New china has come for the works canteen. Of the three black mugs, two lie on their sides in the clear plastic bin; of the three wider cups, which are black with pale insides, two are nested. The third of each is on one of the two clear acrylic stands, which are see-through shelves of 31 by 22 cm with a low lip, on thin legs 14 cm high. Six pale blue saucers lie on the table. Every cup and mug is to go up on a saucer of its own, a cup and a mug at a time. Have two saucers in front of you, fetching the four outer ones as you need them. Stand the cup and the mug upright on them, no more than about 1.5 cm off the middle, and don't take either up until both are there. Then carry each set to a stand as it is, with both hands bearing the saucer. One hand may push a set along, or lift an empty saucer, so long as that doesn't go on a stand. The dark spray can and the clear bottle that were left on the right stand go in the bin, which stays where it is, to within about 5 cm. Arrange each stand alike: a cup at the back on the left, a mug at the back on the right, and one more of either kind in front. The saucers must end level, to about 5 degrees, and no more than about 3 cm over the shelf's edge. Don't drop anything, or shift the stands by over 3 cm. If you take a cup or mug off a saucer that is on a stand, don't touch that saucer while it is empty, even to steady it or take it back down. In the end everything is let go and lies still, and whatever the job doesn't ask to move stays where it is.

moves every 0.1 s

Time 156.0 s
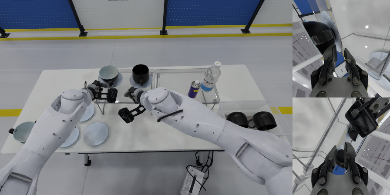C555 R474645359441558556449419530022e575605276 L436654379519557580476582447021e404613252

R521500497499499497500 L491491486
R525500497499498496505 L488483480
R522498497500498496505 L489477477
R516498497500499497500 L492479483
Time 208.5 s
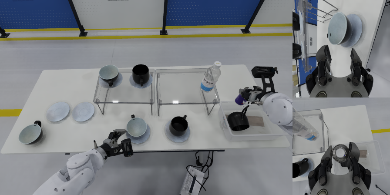C555 R609636355505560580600500494046e635580235 L468677319550552569514574434059e395621212

R530512497499504501490 L492507501508513511489
R531511497499505500490 L493507500508513510492
R530511497499505500490 L493508500507513511489
R530511498499505500490 L492507501508513511492
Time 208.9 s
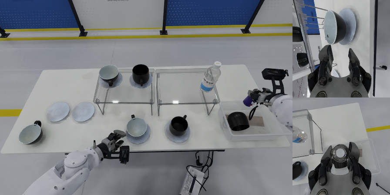C555 R620639355510560579599500488046e636580233 L465680319555553565489581443045e391618216

R530511498499504500490 L493506502508514511489
R530511498499504500490 L492508501507514511492
R531511497499505500490 L492507502508513511489
R531512497499505500490 L492507501508513511492
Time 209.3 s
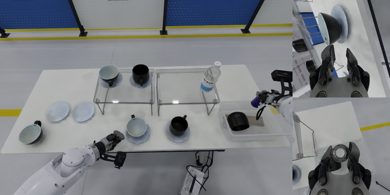C555 R632643355514560579598500482046e636580232 L463683319558555560465583457032e389615220

R530513497499505500490 L493507501508513510489
R530513497499505501490 L492507501508513511492
R525518498500504501490 L494505501504508507495
R523522498500503500490 L497501501
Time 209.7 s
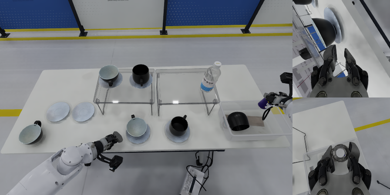C555 R643647355518560578597501476046e636581233 L461685320560557556451582470022e389613223

R515529496
R511531497499502500490e496515505
R505536497e495518507
R502537498
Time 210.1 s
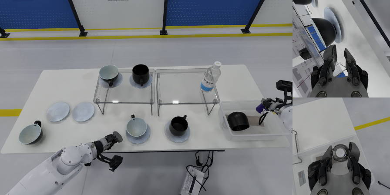C555 R646659355520560578597501475046e634586236 L461685320560557556451581470022e389613223

R502534497
R502529497
R502517497
R502514498
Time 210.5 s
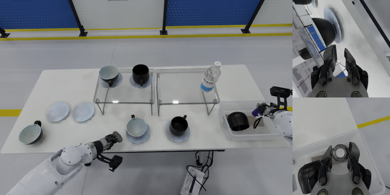C555 R646668355520560578597501475046e632590238 L461685320560557556451581470022e388613223

R502515499
R500517497
R501514497
R501510498
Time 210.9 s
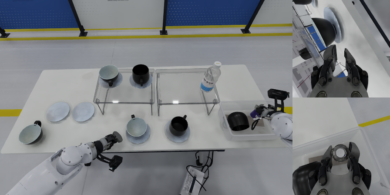C555 R646672355520560578597501475046e631592240 L461685320560557556450581470022e388613223

R501509498
R501510498
R501511498
R501510498
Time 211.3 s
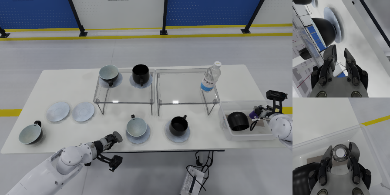C555 R646675355520560578597501475046e630594241 L461685320560557556450581470022e388613223

R501507498
R500505498
R500503498499500500525
R500503498499500500525
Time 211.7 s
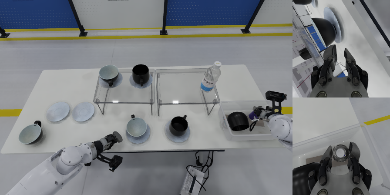C555 R646676355520560577597501475057e630594241 L461685320560557556450581470022e388613223

R501503498499500500521
R501502498499500500505
R500502498
hold
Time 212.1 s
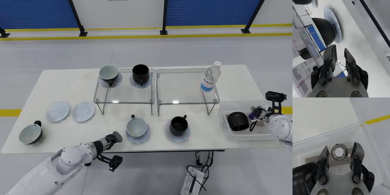C555 R646677354520561577597501475070e630593240 L461685320560557556450581470022e388613223

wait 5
R498490491
R495479482
R492465475
R488455472
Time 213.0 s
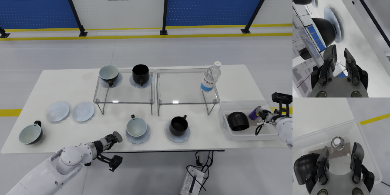C555 R646667345521561576597500474070e635586232 L461685320560557556450581470022e388613223

R482449482502498501500
R475449492503496501500
R471463503503494500505
R473477508503495500505
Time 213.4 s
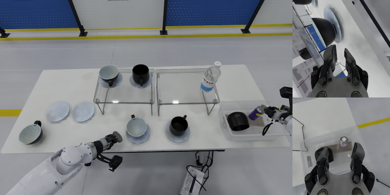C555 R637651342517559579598501479073e638578223 L461685320560557556450581470022e388613223

R472486510502495500505
R473486511502495500500
R473485511503495500500
R474485511503495500500
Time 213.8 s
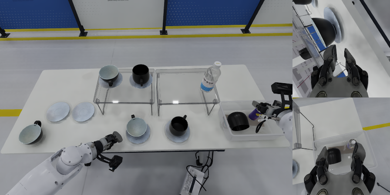C555 R628647345512558581599501485076e638579224 L461685320560557556450581470022e388613223

R473486511503495500505
R473485511503495500505
R473485511502495500505
R474485511502495500500
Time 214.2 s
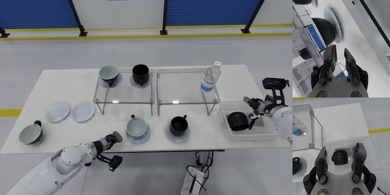C555 R616641349506555583600501493082e637580227 L461685320560557556450581470022e388613223

R474485511503495500500
R474485511503495500500
R473485511503495500505
R474485511503496499505
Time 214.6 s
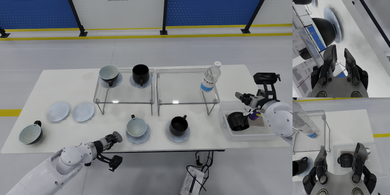C555 R606636352500553585600501499085e636581230 L461685320560557556450581470022e388613223

R474486510502496499505e497510509
R473485510502495500500e496510509
R474486510503495501500
R474487510503495500500
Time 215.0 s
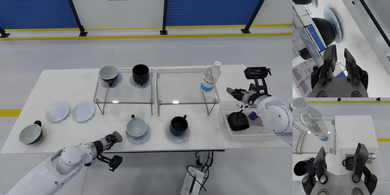C555 R595631356495550586600500506089e635584234 L461685320560557556450581470022e388613223

R473486510502495500505
R474484511502495500505
R485489507502497500500
R487491506502498500500
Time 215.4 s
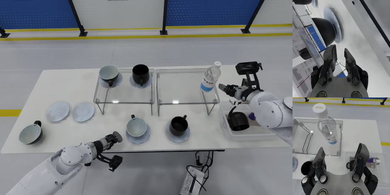C555 R587627359490549587599500512093e633586238 L461685320560557556450581470022e388613223

R485491506502497500500
R484491507502497500500
R491494505
R493494504501499500505
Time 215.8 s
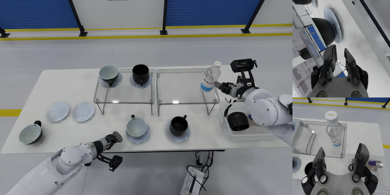C555 R581625360487547587599499515094e632586240 L461685320560557556450581470022e388613223

R494494504501499500505
R493495504
R494496504501499500500
R495495504
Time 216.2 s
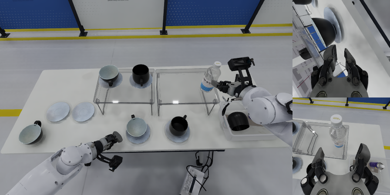C555 R579624361486546587599499516098e631587242 L461685320560557556450581470022e388613223

R495495504501499500500
R494495503
R497497502
R499498502
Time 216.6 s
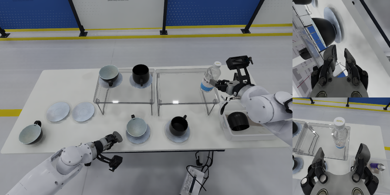C555 R577623362485546588599499517098e631587243 L461685320560557556450581470022e388613223

R500498501
R500498501
R501498501
R501498501
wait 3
R499504508500499500500
R498508516
R497511520
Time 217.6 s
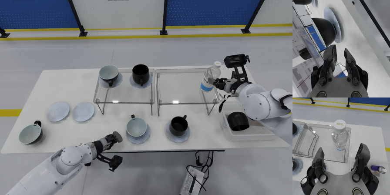C555 R576624366484546587598499518098e629589246 L461685320560557556450581470022e388613223

R497511521
R497511520
R498511520
R499511518
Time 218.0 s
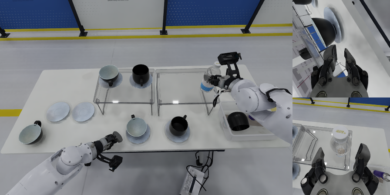C555 R574628374484546587598499518098e624591252 L461685320560557556450581470022e388613223

R499510516
R498509516
R498509516
R499505509
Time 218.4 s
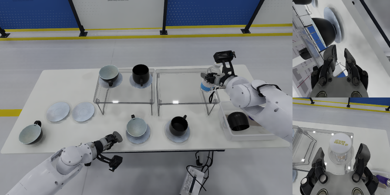C555 R573632380484546587598499518098e620593257 L461685320560557556450581470022e388613223

R501502503
R500500501500499499460
R499501500500499499460
R499501500500500500460
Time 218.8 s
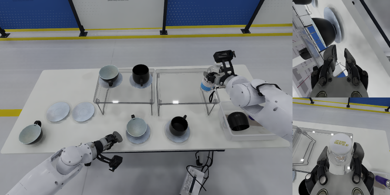C555 R574632381484546588598498518068e620593257 L461685320560557556450581470022e388613223

R499501499500500500460
R499501499500500500460
R499501499500500500460
hold
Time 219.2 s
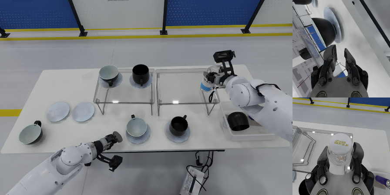C555 R573632381484546588598498518067e620593257 L461685320560557556450581470022e388613223

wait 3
R500494500
R500487500
R500479501
R500473502
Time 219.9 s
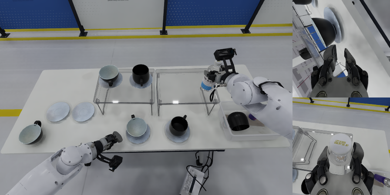C555 R573628380484547587598498518067e621592257 L461685320560557556450581470022e388613223

R500480502
R501490502e500503499
R501497501e499504499
R499497501
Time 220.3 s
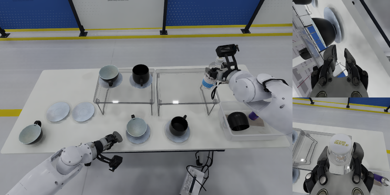C555 R574625380485546587598498518067e621592257 L461685320560557556450581470022e388613223

R500497501
R500497501
R500497501
R500498501
hold
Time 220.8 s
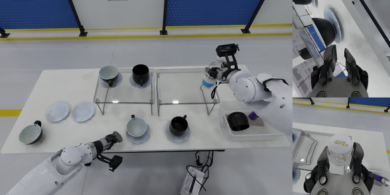C555 R573624381484546588598499518067e621592256 L461685320560557556450581470022e388613223

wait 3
R513500492500502500490
R526500484500504500490
R532501480500505500490
R528501480499505500490
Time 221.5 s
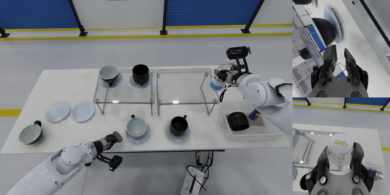C555 R582624376489546588599498514067e625590251 L461685320560557556450581470022e388613223

R528501479499505500490
R529501479500505500490
R519502486500503500490
R518503486500503500490
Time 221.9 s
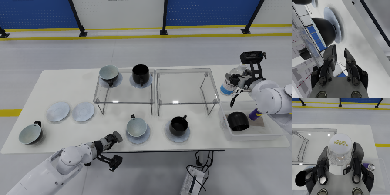C555 R594624368495546589600498507067e631587242 L461685320560557556450581470022e388613223

R524502483500504500490
R532503480499505500490
R519502486500503500490
R519504486500503500490
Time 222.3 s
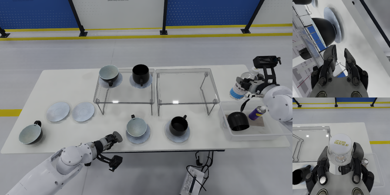C555 R604624362500546589600498501067e635584235 L461685320560557556450581470022e388613223

R524506482499504500490
R531506480499506500490
R518504487500504500490
R519506486500503500490
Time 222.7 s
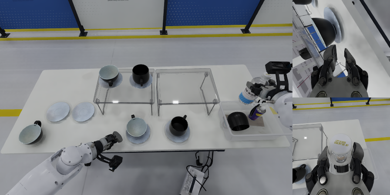C555 R614626357506546589600499495067e637581228 L461685320560557556450581470022e388613223

R524509482500504500490
R531511479499505499490
R518509486499503500490
R518509486499503500490
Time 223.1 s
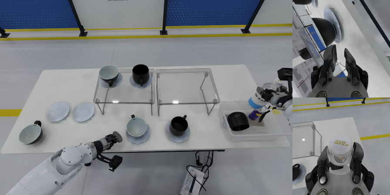C555 R624628351511545589599498489067e638577222 L461685320560557556450581470022e388613223

R524512483499504500490
R530514479499506500490
R519511486499504500490
R519511486499503500490
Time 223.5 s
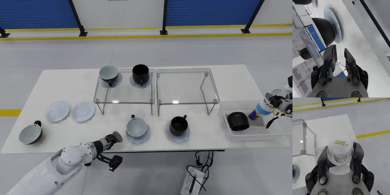C555 R633631345516545588599499483067e639574218 L461685320560557556450581470022e388613223

R525513483499504500490
R533516479499506499490
R520512486499504500490
R514516489
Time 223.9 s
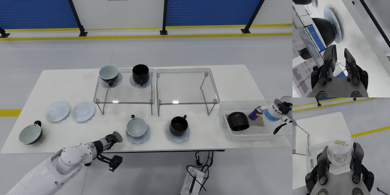C555 R643636340520546587598498478067e639572215 L461685320560557556450581470022e388613223

R514520490500502500490
R514532490499503499490
R507538494
R503541495
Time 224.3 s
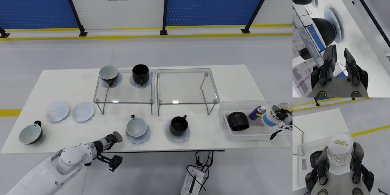C555 R646647338522545587597498476067e639575218 L461685320560557556450581470022e388613223

R504527495
R503523496
R501522499
R500526497
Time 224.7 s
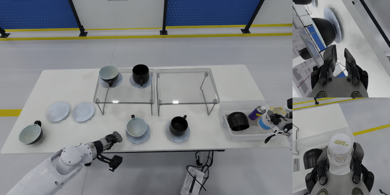C555 R647656337522545586597498476067e638579221 L461685320560557556450581470022e388613223

R501521497
R502516497
R502513498
R501511498
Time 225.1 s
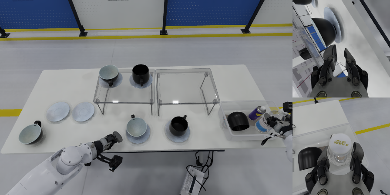C555 R647661337522545586597498476067e638582223 L461685320560557556450581470022e388613223

R501508498
R501507498
R501508498
R500510498e499508499
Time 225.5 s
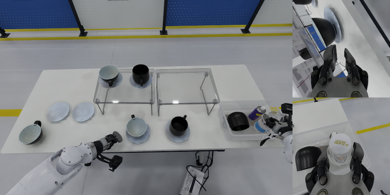C555 R647664337522545586597498476067e637583223 L461685320560557556450581470022e388613223

R501510498e499509499
R501505498
R501502499
R501501499499501500532
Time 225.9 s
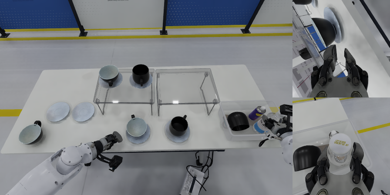C555 R647666337523546586597498476069e637585223 L461685320560557556450581470022e388613223

R501501499499501500532
R500501499500500500527
R499501499500500501508
hold
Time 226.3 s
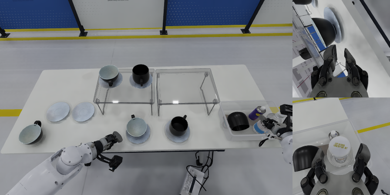C555 R647666337523546586597498475098e637585223 L461685320560557556450581470022e388613223

hold
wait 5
R497491490
R494483480
R491470472
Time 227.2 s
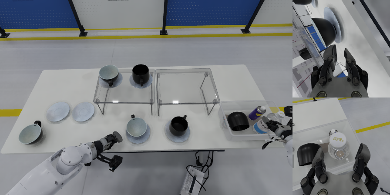C555 R646661331523546586597498474098e638578219 L461685320560557556450581470022e388613223

R489461467
R484462474501496497500
R479468481501494495500
R474486489501492494495
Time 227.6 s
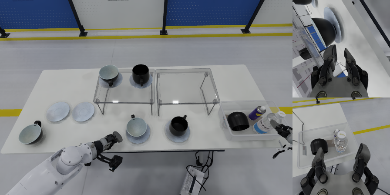C555 R641647321521544587598493480098e639564211 L461685320560557556450581470022e388613223

R472499495502490492495
R470509496501490492494
R471510497501491492500
R471509497501491492495
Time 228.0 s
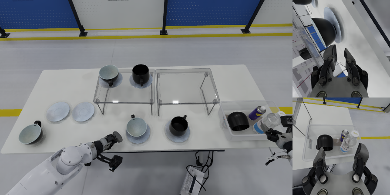C555 R629649320514539591598481493091e639566212 L461685320560557556450581470022e388613223

R471509497501491492500
R471509497502490492494
R471509497502490492500
R472509497501491492494
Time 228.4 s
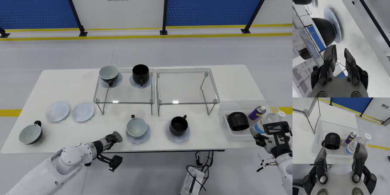C555 R618652319505535593595469506084e639570214 L461685320560557556450581470022e388613223

R471509498501491492500
R471509498501491492495
R472510497501491492500
R472509497501491492495
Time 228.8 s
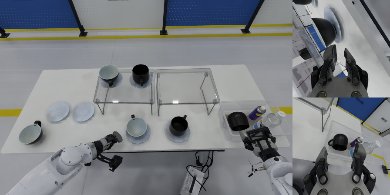C555 R607654318498533594589458517079e639574216 L461685320560557556450581470022e388613223

R472509497501491492500
R472509497502490492495
R473509497502491492500
R475510497501491491494
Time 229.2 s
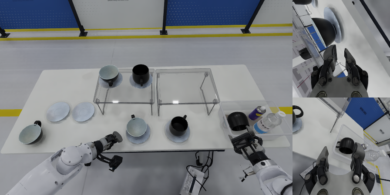C555 R594658316487531594579445529073e638581218 L461685320560557556450581470022e388613223

R473509498501491491500
R474509498501491492494
R473508499502491492500
R474508499502491492495
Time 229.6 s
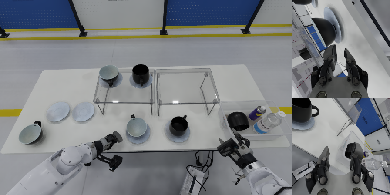C555 R584661315479532593568436537066e637585220 L461685320560557556450581470022e388613223

R473508499502491492500
R474508499502491491495
R473508499502491492500e496516500
R473508499501491492495e495516499
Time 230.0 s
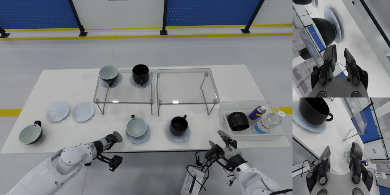C555 R571665314469532590552427544060e636592221 L461685320560557556450581470022e388613223

R475508499501491492500
R474507499502491491494
R474508499502491491500
R473508499502491492494
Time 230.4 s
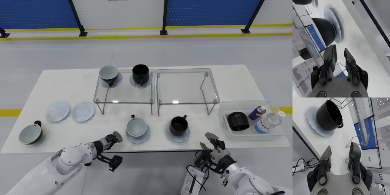C555 R561668312462534586537420548054e634597223 L461685320560557556450581470022e388613223

R474508499502491492500
R473508499502491492495
R473508499502491491500
R473507499502490491495
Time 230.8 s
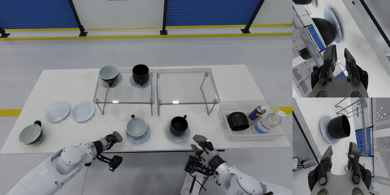C555 R548672311455537581518415549048e631603226 L461685320560557556450581470022e388613223

R473507499502490492500
R476507500502492492495
R479506500501493493500
R483504500501494495500
